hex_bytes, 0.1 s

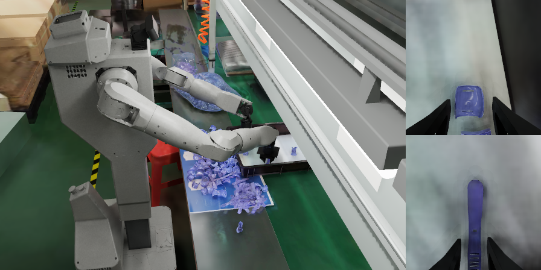R 336 1279 1628, 8 97 24, 94 0 -34, 27. L 226 1263 1717, -2 93 -37, -100 0 4, 42. Camera 1304, 0 56 83, 100 0 0

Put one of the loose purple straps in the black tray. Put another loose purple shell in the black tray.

83180976D8038107E5B088648357587DC7E8853831
